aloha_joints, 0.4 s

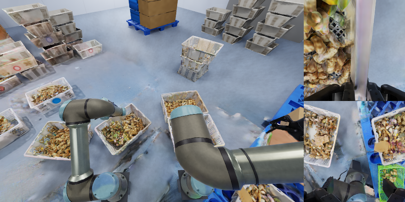R joints -1 -108 84 -56 -94 160, 111 -527 745, -6 19 -98, -94 -34 -1, 88. L joints 93 -37 96 -163 -107 50, 686 346 153, 23 -28 -93, 75 67 -1, 17. Camera -41 8 1238, 63 -1 -78, -3 -100 -1
[1.629, -0.639, 1.680, -2.839, -1.874, 0.879, 0.19, -0.011, -1.885, 1.473, -0.970, -1.635, 2.800, 1.00]

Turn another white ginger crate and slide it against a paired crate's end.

[1.613, -0.642, 1.669, -2.840, -1.881, 0.891, 0.00, -0.011, -1.885, 1.473, -0.970, -1.635, 2.800, 1.00]
